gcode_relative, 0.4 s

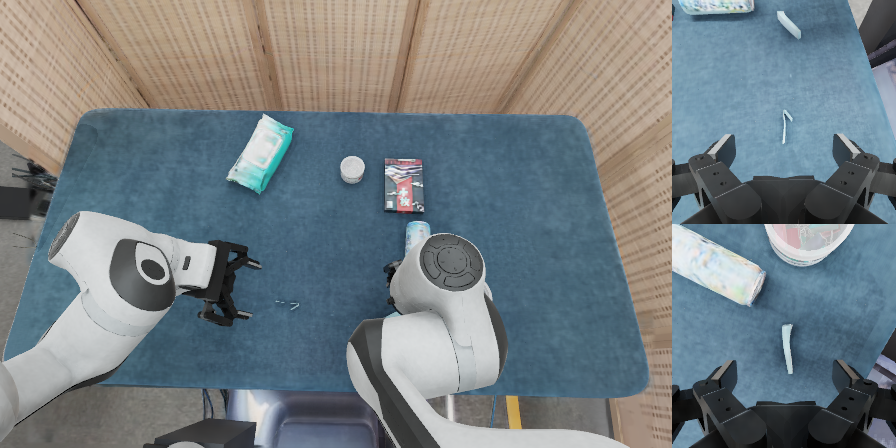R 348 -150 129, 1 0 -100, -91 -42 -1, 85. L 357 140 134, -1 -57 -82, -100 5 -2, 85. Camera 226 -31 852, 36 2 -93, 7 -100 0

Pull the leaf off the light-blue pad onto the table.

T1 G91 G1 X0.0 Y0.2 Z-0.2 A0.0 B0.0 C0.0 S85.0
T2 G91 G1 X0.3 Y-0.3 Z0.4 A0.1 B0.1 C0.1 S85.0
